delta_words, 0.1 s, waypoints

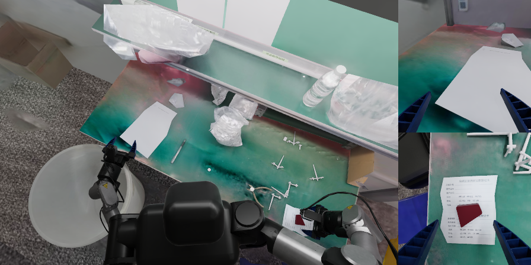R 498 1100 -41, -25 97 0, 35 9 93, 81. L -390 1097 351, 19 28 94, 98 -3 -19, 102. Camera 1172, 0 94 34, 100 0 0

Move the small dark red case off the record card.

R left 1 down 5 away 1 tipaway 1 ccw 3 close 1
